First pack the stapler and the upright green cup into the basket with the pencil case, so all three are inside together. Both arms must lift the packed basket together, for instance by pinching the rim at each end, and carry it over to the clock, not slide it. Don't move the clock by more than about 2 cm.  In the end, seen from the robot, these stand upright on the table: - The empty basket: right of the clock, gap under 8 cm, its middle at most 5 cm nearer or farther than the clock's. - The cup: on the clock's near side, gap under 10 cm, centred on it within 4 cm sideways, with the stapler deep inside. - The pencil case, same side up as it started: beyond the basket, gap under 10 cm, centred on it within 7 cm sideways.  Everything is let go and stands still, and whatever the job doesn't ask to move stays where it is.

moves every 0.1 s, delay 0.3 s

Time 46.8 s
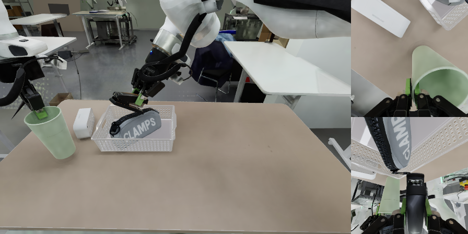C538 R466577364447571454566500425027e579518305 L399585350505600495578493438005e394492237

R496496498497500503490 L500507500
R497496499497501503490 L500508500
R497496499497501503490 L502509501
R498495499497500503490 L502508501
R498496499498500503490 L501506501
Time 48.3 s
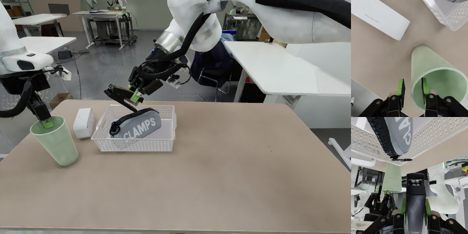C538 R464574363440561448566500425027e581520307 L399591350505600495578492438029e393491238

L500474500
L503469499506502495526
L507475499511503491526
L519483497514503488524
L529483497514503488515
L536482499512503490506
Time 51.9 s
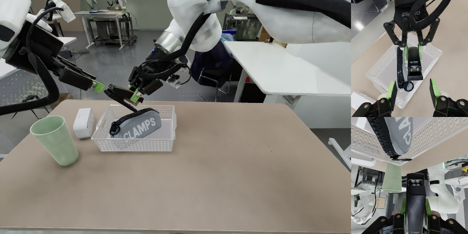C538 R464574363440561448566500425027e581520307 L450556351554571546565500424056e375503212

L505505505
L507507506
L507506505
L505504505
L504504505
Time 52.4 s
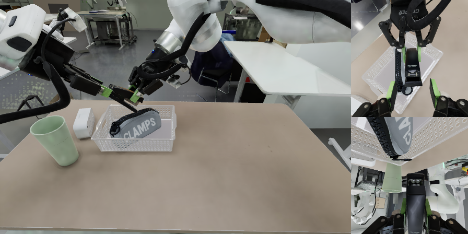C538 R464574363440561448566500425027e581520307 L454561353553571546565500424056e376501216

L505505505
L505504504
L503501503501500500460
L501499502501500500460
L501500501500500500460
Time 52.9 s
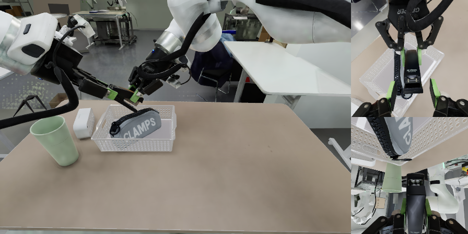C538 R464574363440561448566500425027e581520307 L456563354553571546565500424056e376500219

L501500500500500500460
L501500500500500500466
L501500500500500500467
L501500500500500500467
R500500500500500500529 L501500500500500500467
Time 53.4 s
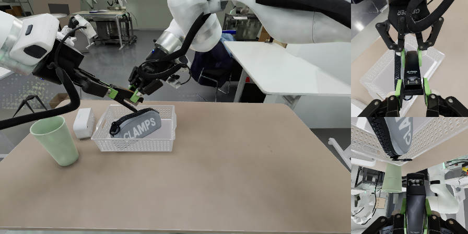C538 R464574363440561448566500424027e581519307 L456563355553570547566501424033e376499219

R500500500500500500529
R500499500500500500529
R500500501500500499521
R509492508500500499512
R517484515
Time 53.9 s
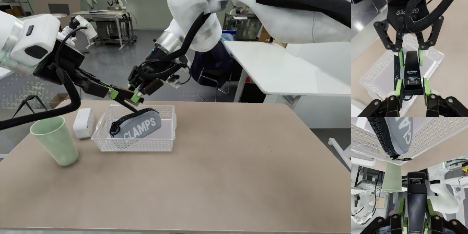C538 R464573363440561448566500425043e581519307 L456563355553570547565500424033e376499220

R526481517 L495494497498500502490
R529484514501499499500 L491490493496500504490
R528487512 L489486490495500506490
R531490507506497494500 L484484488493500508490
R535496503509495491500 L479483487491500510490
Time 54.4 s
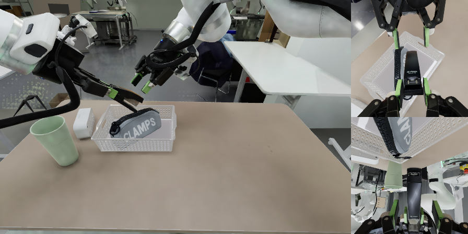C538 R473567369441562448566500425056e583519307 L454562354552573545565500424033e378500218

R527498500509496492500 L479483489492500509490
R528501498508497493500 L478487492492500509490
R534506498509496492500 L476494494492500510490
R534504497509496492500 L473493497492500510490
R532502496509496492500 L472493498492500509490
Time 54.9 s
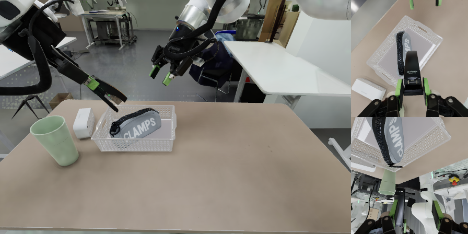C538 R488563371451574454570502429056e587513302 L445554348540585535565500424033e382501213

R534505496509496491500 L470497498491500509490
R533505497509496492500 L470497500492500509490
R533502497509496492500 L471497499492500509490
R534504497510496492500 L470500498491500510490
R533504498509497492500 L471500498492500509490
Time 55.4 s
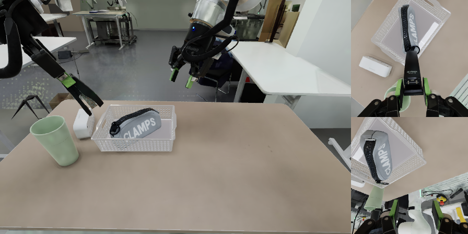C538 R506565370467587464576502435056e590504292 L430552347525594522566500425033e386498216

R530503498508497493500 L474500498493501508490
R525503499507497494500 L478502496494501507490
R521503499506498495500 L480502496494500506490
R518502498505498496500 L484501498495500505490
R514502499504498496500 L487501498496500504490
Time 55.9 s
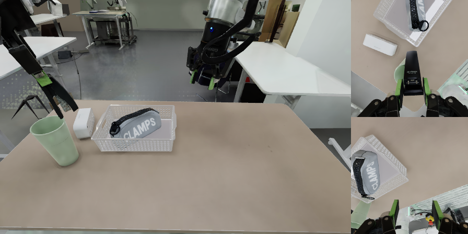C538 R522566369481595476580501440056e592497281 L416552346510599509566500424033e389496222

R508502501503499498500 L493500499
R506501501502499499500 L494501498499501502490
R507501501502499499500 L493501497498501502490
R509501500503499498500 L492501497498500502490
R508501500503499498500 L493501499498500502490
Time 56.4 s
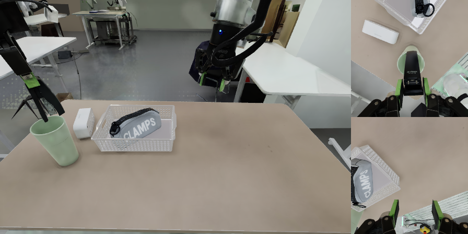C538 R528566368486597481582500443056e593495275 L411553345504600504566500425033e390494225

R508501499503499498500 L493501499498500502490
R508500500502499498500 L493501498497500502490
R505501501 L495500499
R502500501 L498499499
hold
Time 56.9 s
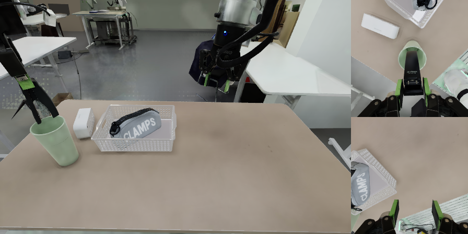C538 R532567367490598485583500444056e594494273 L407554344501600501566500425033e391494226

hold
hold
hold
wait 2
L500512500
L501523500
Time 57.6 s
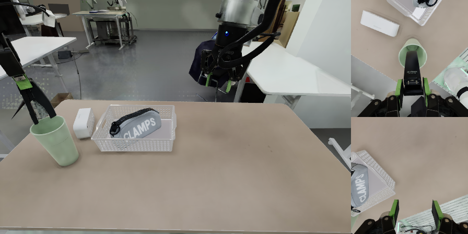C538 R532567368490598485583500444056e594494272 L407553344500600500566500425033e391494226

L500535501
L499537501
L499532501
L500532501
L500533501
L499534501
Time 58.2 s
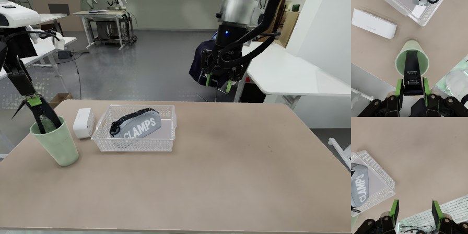C538 R532567368490598485583500444056e594494272 L407568344500600499566499425033e391494227

L499530501
L499522501
L499518501
L499513501
L499511501
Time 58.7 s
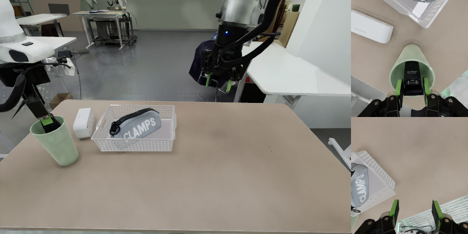C538 R532567368490598485583500444056e594494272 L407583344500600499566499425033e391494228

L499510501
L499510501
L499507501
L499506501
L499507500
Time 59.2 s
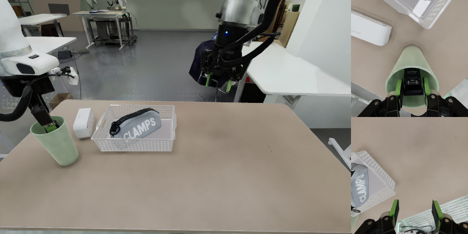C538 R532567368490598485583500444056e594494272 L407589344500600499566499425033e391493229

L499509500
L500507501
L499503501501500500514
L499501501501500500508
L499501500500500500508
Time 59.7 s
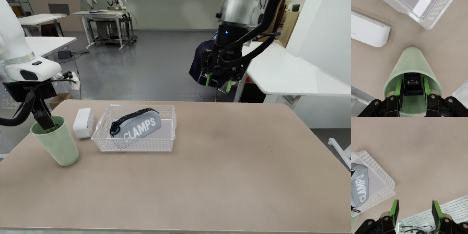C538 R532567368490598485583500444056e594494272 L407592344500600499566499425033e391493230

hold
hold
hold
hold
hold
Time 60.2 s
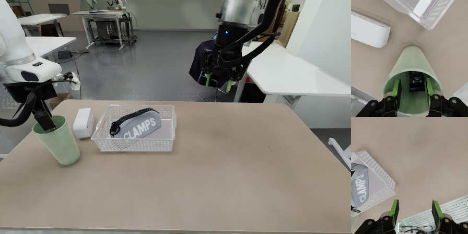C538 R532567368490598485583500444056e594494272 L407592344500600500566500425041e391493230

L500486500
L500471500
L506454503499500500540
L512449506498499499540
L523470514498499499539
L529492519498499499530
L533506521498499499521
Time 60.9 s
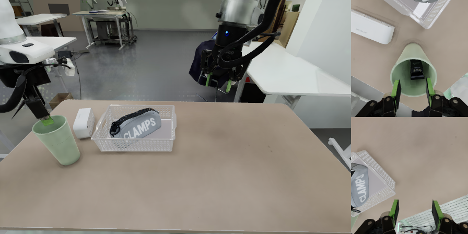C538 R532567368490598485583500444056e594494272 L409576346501600500566499425052e391493230

L522501515500499499512
L520496514
L525499515499499499500
L534503521
L523503517
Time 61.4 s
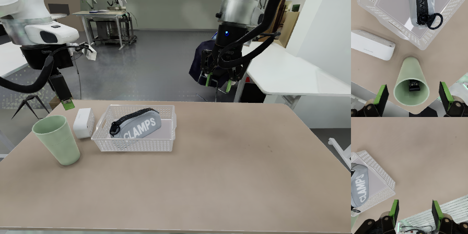C538 R532567368490598485583500444056e594494272 L420574354502600498567497426082e395491241

L520501514499499499500
L524500515
L533504521
L524505516499499500500
L520506514
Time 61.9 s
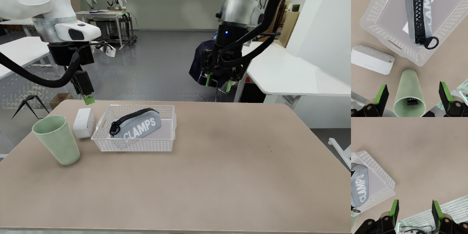C538 R532567368490598485583500444056e594494272 L433575362503600497567495426082e399491251

L521509514499499498500
L531515519
L522512515
L517511512499499499500
L515512509
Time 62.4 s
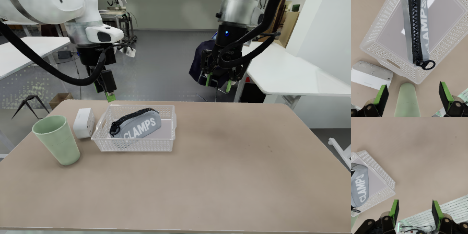C538 R532567368490598485583500444056e594494272 L446581371504600495568494427082e404492262

L519518511
L518516511
L512508507499499499500
L508505505
L507507504
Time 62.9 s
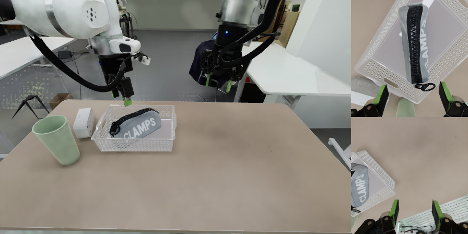C538 R532567368490598485583500444056e594494272 L454589377505600494568493427082e408495271

L507506504
L507505503
L507505503
L506505503
L506505503
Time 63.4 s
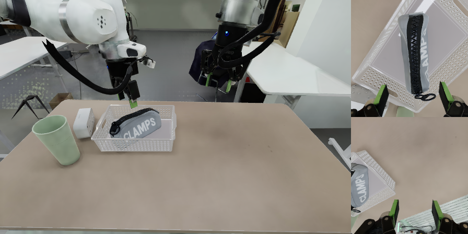C538 R532567368490598485583500444056e594494272 L457592379505600494569492428082e410496275

L505502502
L504501500
L502500500
hold
hold
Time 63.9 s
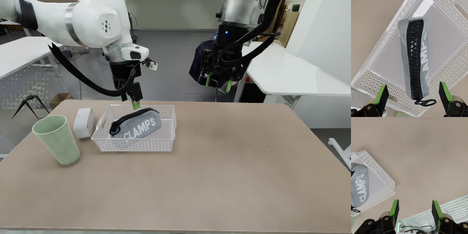C538 R532567368490598485583500444056e594494272 L458593380505600494569492428082e411497277

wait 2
L503514497
L504528495
L505539495
L503537497
L502521498
L501514499
L501511499
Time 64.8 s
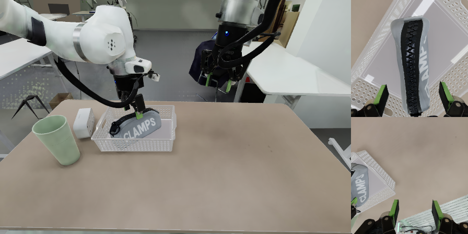C538 R532567368490598485583500444056e594494272 L460607378505600493569491428082e412498279

L501510499500500500460
L501505500500500500460
L501498500500500500460
L500498499500500500460
L499499499500500500460
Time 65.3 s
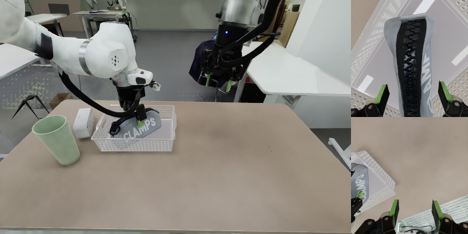C538 R532567368490598485583500444056e594494272 L461613378506600494569491428070e413499282

L499499499500500500460
L499499499500500500460
L499500499500500500468
L500501499500500500473
L500500500500500500473
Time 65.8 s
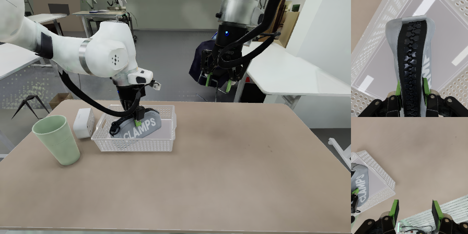C538 R532567368490598485583500444056e594494272 L461612378506600494569491428027e413499281

L500500500500500500473
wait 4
L500487500
L500474500
L500454500
L500446500
L500457501
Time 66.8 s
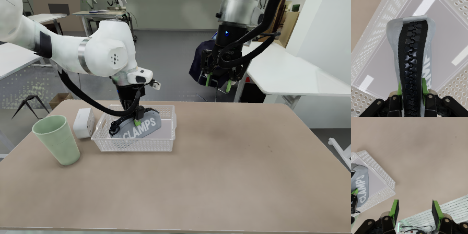C538 R532567368490598485583500444056e594494272 L461608378506600494569491428027e413498280

L499470501
L499489501
L499496501
hold
hold
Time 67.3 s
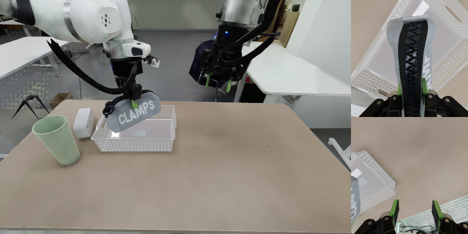C538 R532567368490598485583500444056e594494272 L461589378506600493569491428027e411496275

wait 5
L499498510500505500490
L498497521501510500490
L496495531501514500490
L495495534501516500490
L497495525501512500490
L497496525501510500490
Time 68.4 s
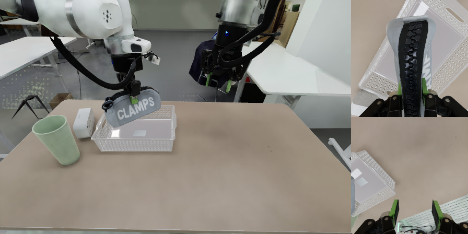C538 R532567368490598485583500444056e594494272 L459588385505600495559493420026e412498280

L497496528501513500490
L495495532501512500490
L495498533501513500490
L497498532502515500490
L498498527501512501490
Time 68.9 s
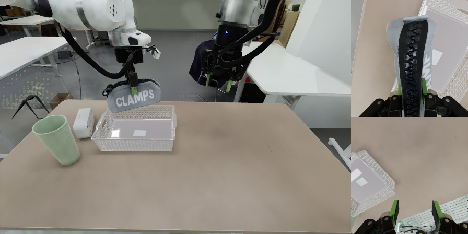C538 R532567368490598485583500444056e594494272 L457586401504600496539495408026e414504290

L497502526501513501490
L497504528501518500490
L497514529500516500490
L496522527498513501490
L500530515498507501490
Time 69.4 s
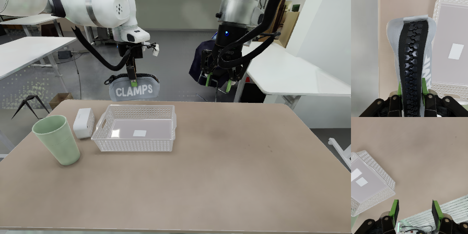C538 R532567368490598485583500444056e594494272 L456587415503600499513499401026e416514302

L502530506497502501490
L500527500
L501521502498500500490
L501517502498500500490
L501514501
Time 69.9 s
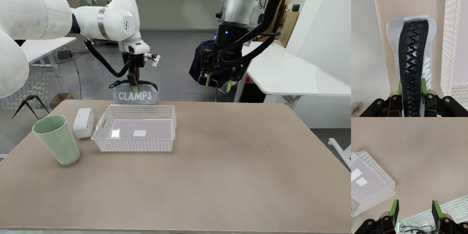C538 R532567368490598485583500444056e594494272 L455602422501600494502494400026e418525312

L502511500498501500490
L501509500
L501506501
L501505500
L501505500
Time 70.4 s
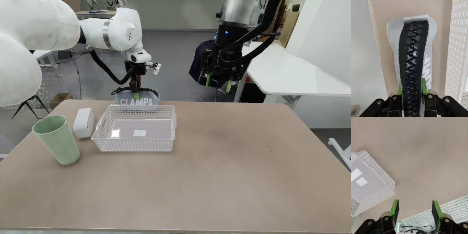C538 R532567368490598485583500444056e594494272 L455609423500600491502491400026e419529315

L501507500
L500508500
L500505500
L500503500500500500540
L500502500500500500540
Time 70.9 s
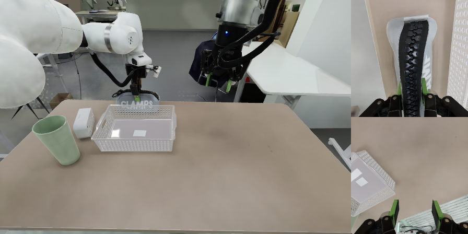C538 R532567368490598485583500444056e594494272 L455612423500600491502491400026e419530315

L500502500500500500540
L500501500500500500540
L501501500500500500539
L500501500500500500530
L500500500500500500521
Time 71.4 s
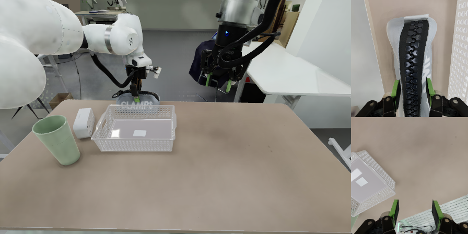C538 R532567368490598485583500444056e594494272 L455613423500600491502491400052e419530315

L500500500500500500512
hold
hold
hold
L500488501
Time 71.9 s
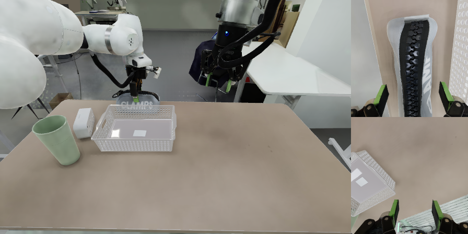C538 R532567368490598485583500444056e594494272 L455613423500600491502491400082e419530315

L500477502502500500500
L500460502503500499500
L499453500504500499500
L493453490503500499500
L489458481
L484468468
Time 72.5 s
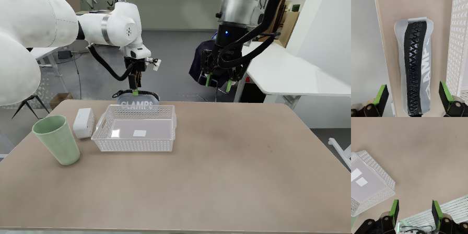C538 R532567368490598485583500444056e594494272 L455599424501600496502496400082e418525311

L482473462
L481478460
L482477462
L487483471
L491489479
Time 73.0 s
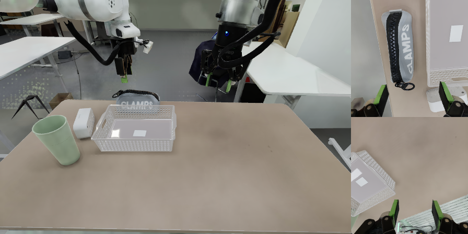C538 R532567368490598485583500444056e594494272 L447580410501600497502497400082e413510298

L496497492
L499501498
hold
hold
hold
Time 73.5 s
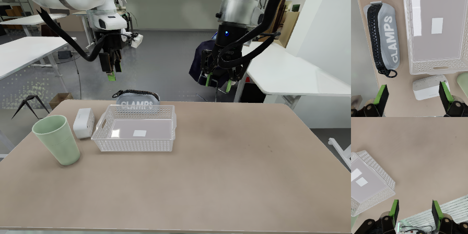C538 R532567368490598485583500444056e594494272 L442575401502600497502497400082e409501287

hold
hold
hold
hold
hold
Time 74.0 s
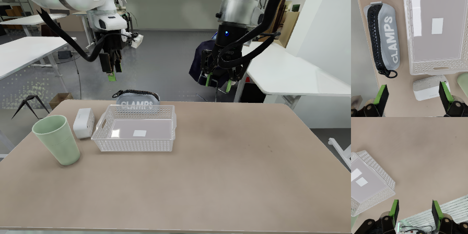C538 R532567368490598485583500444056e594494272 L443575401502600497502497400082e409501287

hold
hold
hold
hold
hold
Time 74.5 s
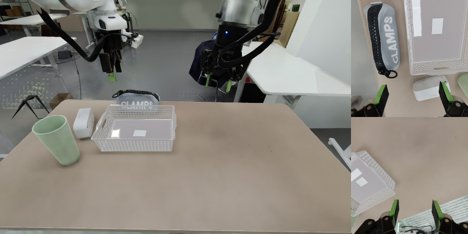C538 R532567368490598485583500444056e594494272 L443575401502600497502497400082e409501287

hold
hold
hold
hold
hold
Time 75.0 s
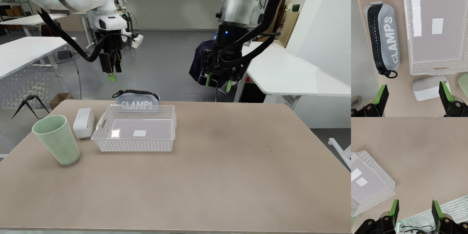C538 R532567368490598485583500444056e594494272 L443575401502600497502497400082e409501287

done
